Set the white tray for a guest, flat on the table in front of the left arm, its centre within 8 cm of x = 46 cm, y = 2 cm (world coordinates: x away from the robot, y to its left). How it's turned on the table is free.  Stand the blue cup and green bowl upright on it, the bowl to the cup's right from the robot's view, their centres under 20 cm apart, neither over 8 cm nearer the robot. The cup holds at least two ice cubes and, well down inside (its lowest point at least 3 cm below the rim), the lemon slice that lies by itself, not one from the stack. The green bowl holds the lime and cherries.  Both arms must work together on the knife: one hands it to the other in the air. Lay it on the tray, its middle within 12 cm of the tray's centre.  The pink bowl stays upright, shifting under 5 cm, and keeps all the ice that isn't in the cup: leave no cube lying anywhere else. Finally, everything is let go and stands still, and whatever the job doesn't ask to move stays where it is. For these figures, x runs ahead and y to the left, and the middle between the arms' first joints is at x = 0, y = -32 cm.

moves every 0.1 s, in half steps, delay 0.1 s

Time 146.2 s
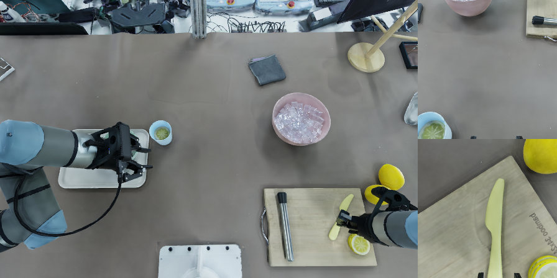C571 R608688242500600500584500446034 L461657287552584512517503402045

R507524514
R505522512
R505522510500502502500
R504520508
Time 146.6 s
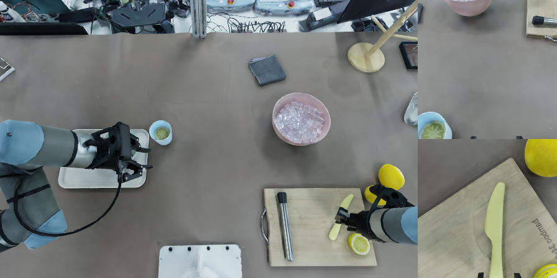C571 R609691243500600500584500445034 L461657287552584512517503402045

R504520508
R504518506
R502516506500502500500
R502514506
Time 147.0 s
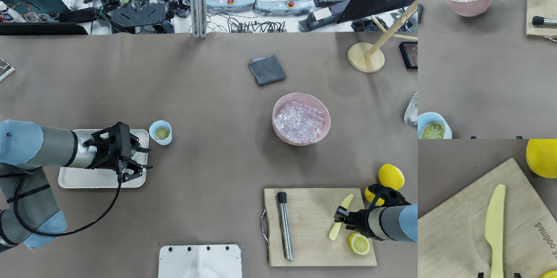C571 R610694244500600500583500445034 L462657287553584512517503402045

R502512504
R502510504
R500510502
R500510502
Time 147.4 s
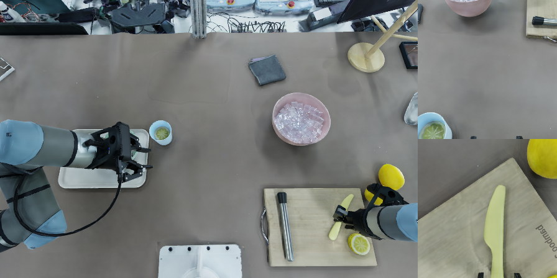C571 R610695244500600500583500444034 L462657287553584512517503402045

R500510502
R500508502
R500508502
R498508502
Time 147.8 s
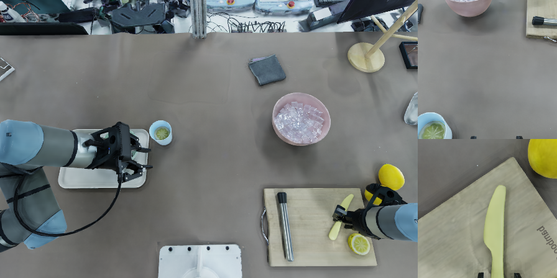C571 R610696245500600500583500444034 L462657287553584512517503402045

R498508502
R498508502
R500508502
R500510502
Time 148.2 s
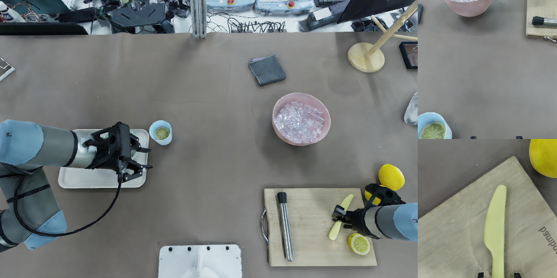C571 R610697245500600500583500444034 L462657287553584512517503402045

R500510502
R500508500
R500506500
hold
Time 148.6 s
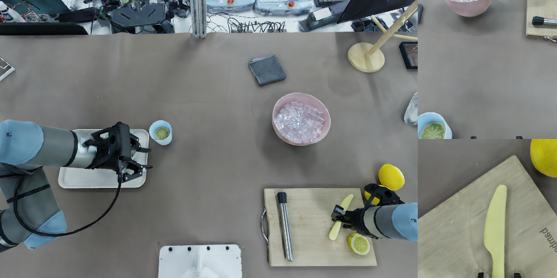C571 R610698245500600500583500444034 L462657287553584512517503402045

hold
hold
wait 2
R498500502500500500466
R500500502500500500466
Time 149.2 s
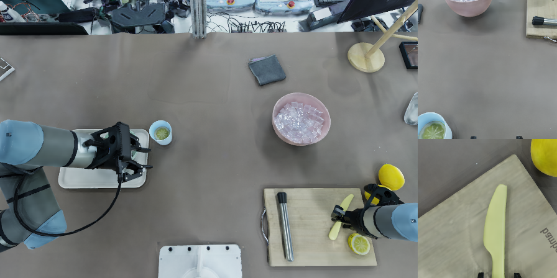C571 R610699245500600500583500444034 L462657287553584512517503402045

R500500502500500500466
hold
R500500500
R500500500500500500507
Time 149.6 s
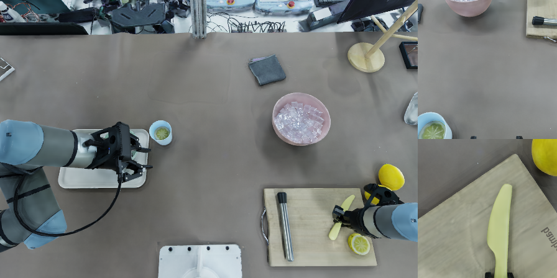C571 R610698245500600500583501444019 L462657287553584512517503402045

R500500500500500500507
R502500500500500500507
R496478502500500500481
R492458504500502500481
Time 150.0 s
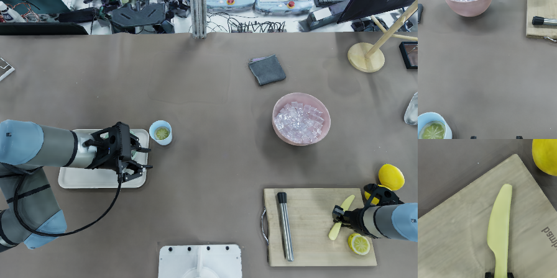C571 R610698245499600500583501444022 L462657287553584512517503402045

R461434512500510500475
R437418523500520500475
R406410531500530500484
R500500500500500500500
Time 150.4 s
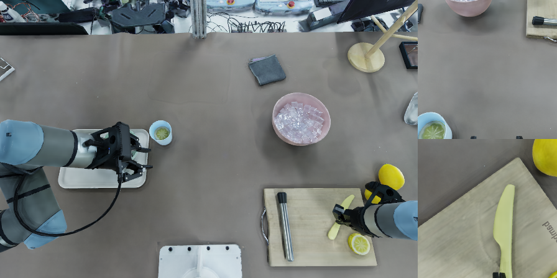C571 R606692246500600500581501441001 L462657287553584512517503402045

R500500500500500500500
R520516493500494500500
R518510495
R510504499
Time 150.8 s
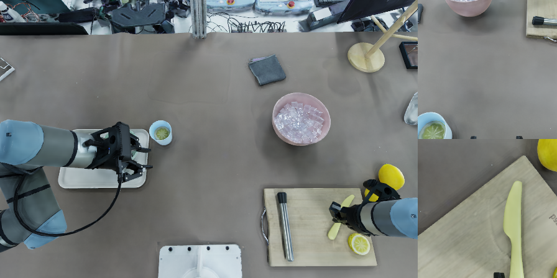C571 R603691247499600500580501439000 L462657287553584512517503402045

R506500498
R506500500
R504500500
hold
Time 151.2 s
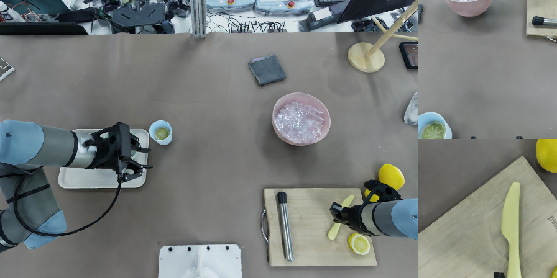C571 R604691247499600500580501440000 L462657287553584512517503402045

hold
hold
hold
R508502498500500500514
R514506495500500500513
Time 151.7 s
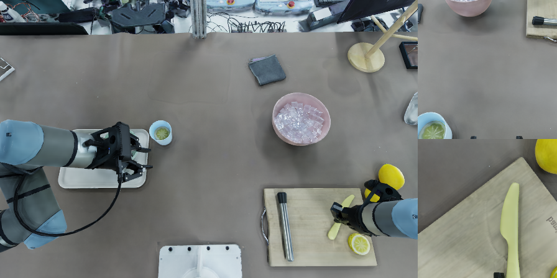C571 R604691247499600500580501440000 L462657287553584512517503402045

R514506495500500500513
R516508495500498500525
R518508493500498500517
R518510493500498500512
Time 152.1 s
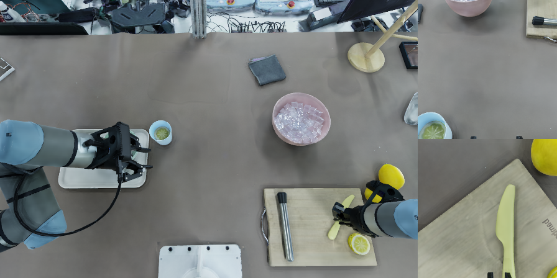C571 R606692246500600500580501440014 L462657287553584512517503402045

R516512495500498500521
R514514495500498500514
R512514497500500500509
R510514497500500500509
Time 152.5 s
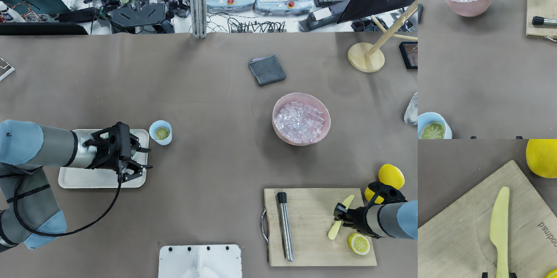C571 R608693246500600500580500441028 L462657287553584512517503402045

R508512496
R506510496
R502510498
R500510498
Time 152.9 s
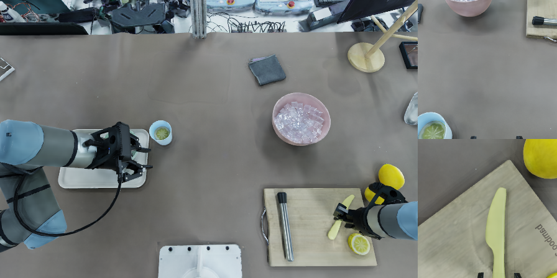C571 R610694245500600500580500441035 L462657287553584512517503402045

R500510498
R498510500
R496508500
R494508500
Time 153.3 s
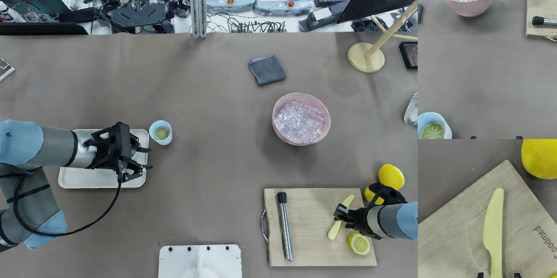C571 R610696245500600500580500441035 L462657287553584512517503402045

R494508500
R494508500
R494508500
R494508500
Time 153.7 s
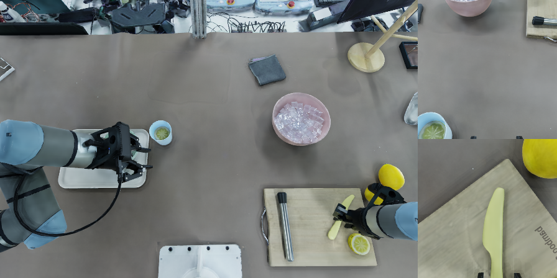C571 R610696245500600500580500441035 L462657287553584512517503402045

R494510500
R496510500
R496510500
R496506500
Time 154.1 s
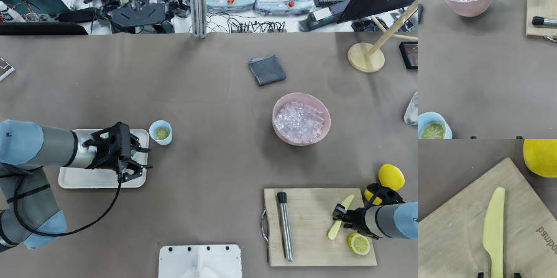C571 R610697245500600500580500441035 L462657287553584512517503402045

R494504500
R494502500
R494502500
R494502500
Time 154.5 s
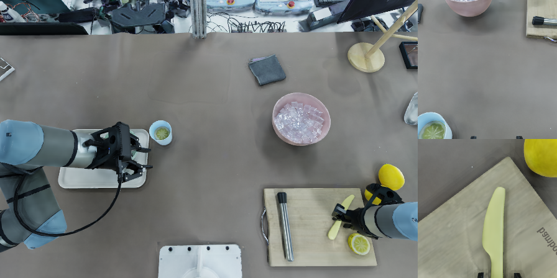C571 R610698245500600500580500441035 L462657287553584512517503402045

R496500500
hold
hold
hold
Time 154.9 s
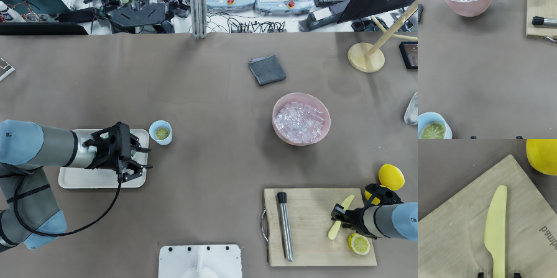C571 R610698245500600500580500441035 L462657287553584512517503402045

hold
R500500500500500500466
R502500500500500500466
R502500500500500500466
hold
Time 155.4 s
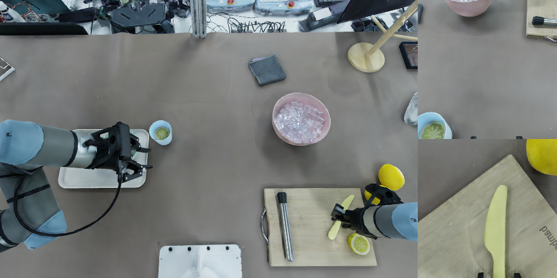C571 R610698245500600500580500441030 L462657287553584512517503402045

R502500500500500500476
R502500500500500500481
R498478502500500498481
R492456504500500498481
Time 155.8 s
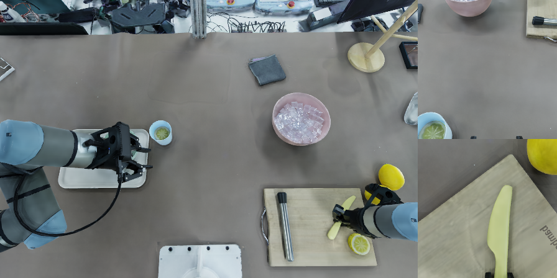C571 R610698245499600500580501441019 L462657287553584512517503402045

R461434512500510498490
R433420521500518500490
R404412531500528500490
R380408538500534500490
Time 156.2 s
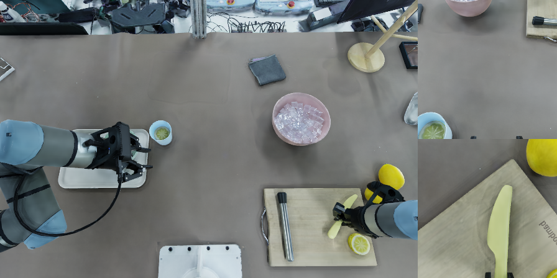C571 R606692246500600500579500438019 L462657287553584512517503402045

R368406543500538500490
R359404545500538500490
R357402547500540502490
R355402547500540502490
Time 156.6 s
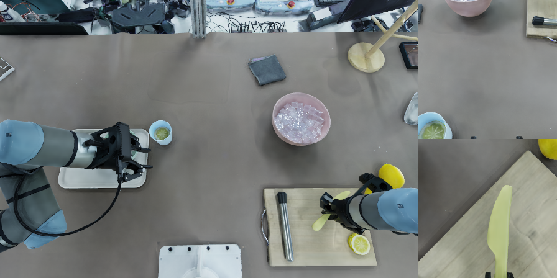C571 R591681251501600500568500427019 L462657287553584512517503402045

R355402547500540502490
R355402547500540500490
R357402547500540500490
R357400547500540500490
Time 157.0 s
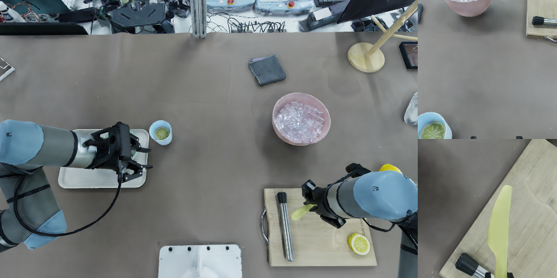C571 R574670257500600500555500417019 L462657287553584512517503402045

R370410541500536500490
R384418538500532500490
R417440526500524500490
R447460517500516500490
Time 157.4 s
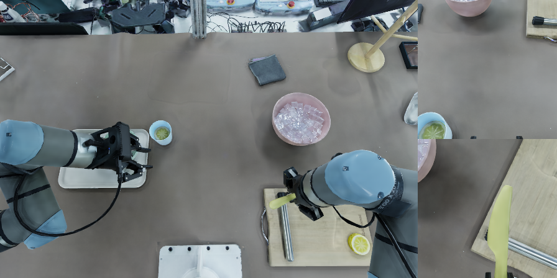C571 R558659262500600500542500409019 L462657287553584512517503402045

R470478508500508500490
R486488505
R492494502
R496496502
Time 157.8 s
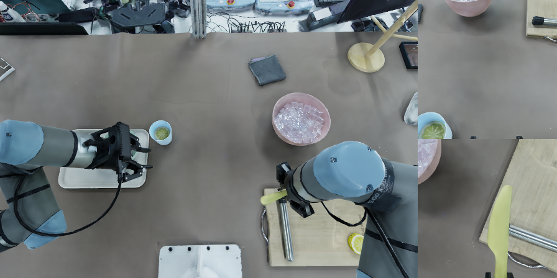C571 R553655263500600500538500407019 L462657287553584512517503402045

hold
hold
hold
hold
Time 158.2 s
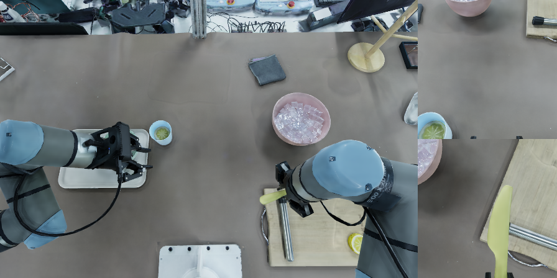C571 R552655264500600500537500407019 L462657287553584512517503402045

R488508505500504500490
R451526521500512500490
R394550543500524500490
R326566567500536502490
R265570586500546502490
R300554572500540502490
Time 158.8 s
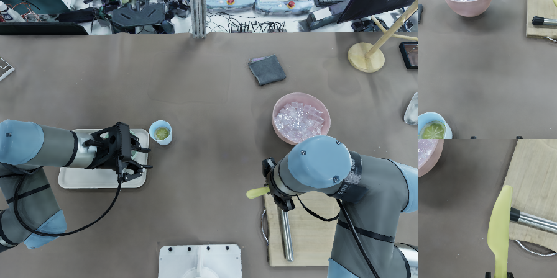C571 R542660268500600500529500404019 L462657287553584512517503402045

R270540578500544500490
R254520577500546500490
R301510562500538500490
R293496559500538500490
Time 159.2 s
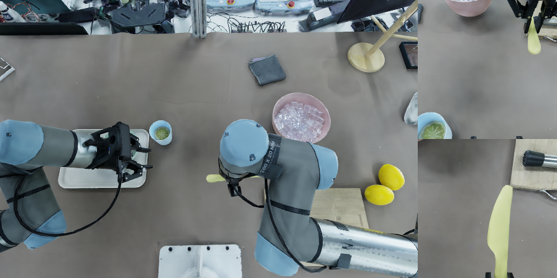C571 R514666278500600500511500401019 L462657287553584512517503402045

R311484552500536500490
R342480542500530500490
R386482528500522500490
R431488516500514500490
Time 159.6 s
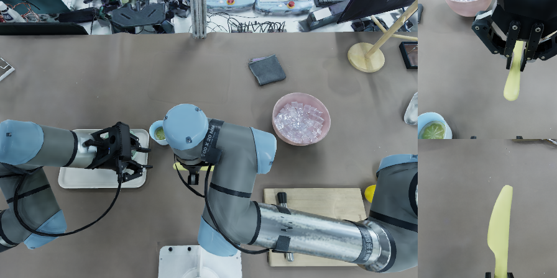C571 R491665284500600500496500400019 L462657287553584512517503402045

R464492508500508500490
R482496505
R492498502
R496500502
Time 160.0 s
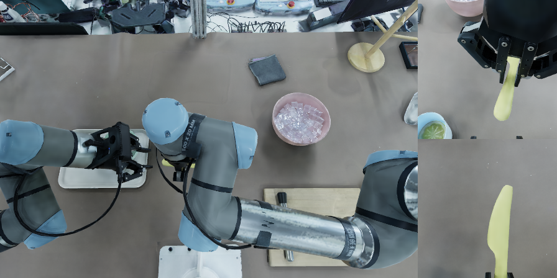C571 R485664286500600500492500400019 L462657287553584512517503402045

hold
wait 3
L508502500500508496500
L516504499499516490500
L526508499499526486500
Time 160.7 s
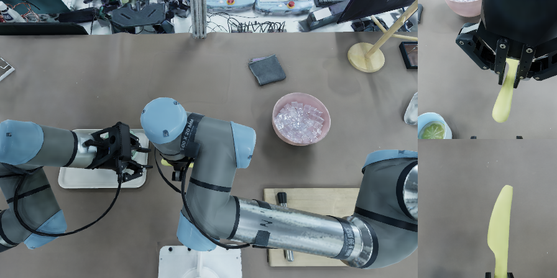C571 R484664286500600500491500400019 L462657287553584511517503401045

L532508502497532482500
L532508502497534480500
L530508502497534480500
L528508501499534482500
